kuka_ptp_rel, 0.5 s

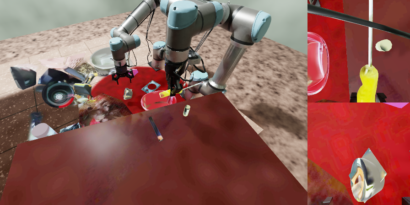R joints 101 -85 109 -114 -90 -58, 461 -27 168, 0 0 -100, -93 36 0, 87. L joints 94 -99 83 -74 -90 24, 400 411 432, -1 0 -100, 33 94 -1, 28. Camera 693 720 874, -34 -53 -78, -84 55 0

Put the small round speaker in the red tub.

R: PTP_REL {A1 0.32, A2 5.88, A3 7.04, A4 -13.02, A5 -0.01, A6 2.30}
L: GRIP(0.0)
